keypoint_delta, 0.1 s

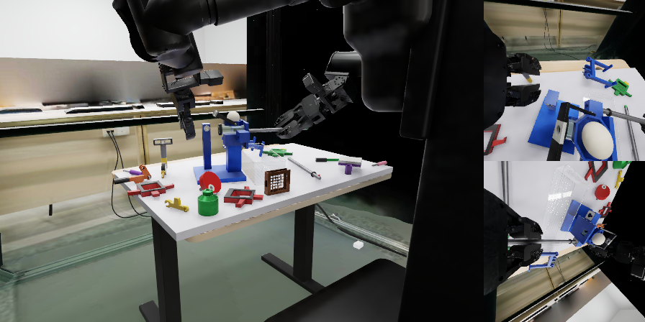R 129 185 1069, -78 57 27, -18 -62 77, 12. L -182 182 1028, -3 86 51, 43 47 -77, 23. Camera 313, 0 26 96, 100 0 0

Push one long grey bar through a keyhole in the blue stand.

R494500499498493509503508491 L500500500503502497499498504
